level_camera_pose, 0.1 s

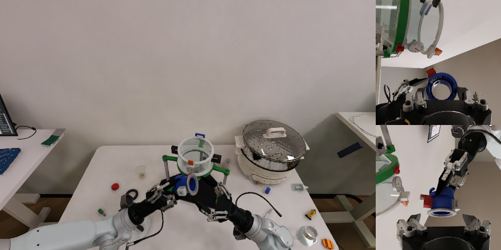R 28 501 289, -79 -51 33, -32 -9 -94, 85. L -22 507 305, 83 -48 28, -49 -87 -2, 59. Camera 833, -1 65 76, 100 1 0
R507625322421449533468491406085 L494627326583452528451413498059

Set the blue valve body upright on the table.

R504623323421448532468491406086 L494627326583452528451413498018
